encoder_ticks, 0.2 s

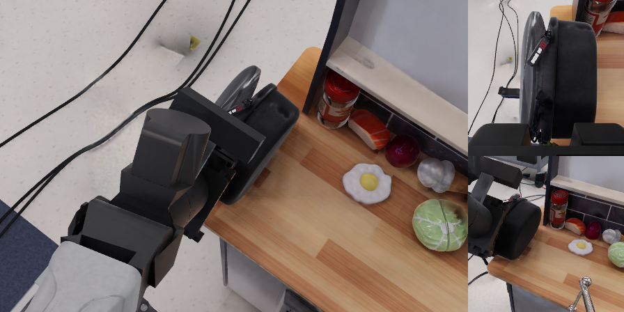R joints 18 52 21 -21 2 13, 200 69 57, 59 15 -80, 11 -99 -11, 9. Camera 66 -108 785, 27 22 -94, 63 -77 0
2251,2644,2282,1810,2068,2197,9

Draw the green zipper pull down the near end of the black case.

2293,2594,2154,1973,2134,2225,0
